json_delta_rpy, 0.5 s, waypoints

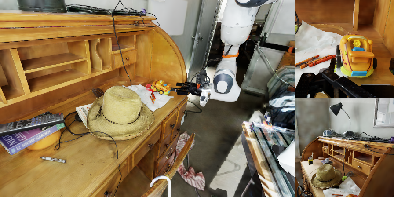R 479 -413 61, 97 -19 -14, -19 -98 0, 84. Camera 385 461 439, 24 -84 -48, -95 -31 6

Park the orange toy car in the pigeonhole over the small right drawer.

{"arm": {"position": {"x": 57.3, "y": -11.2, "z": -12.9}, "rotation": {"roll": 2.9, "pitch": -8.2, "yaw": 2.1}}}
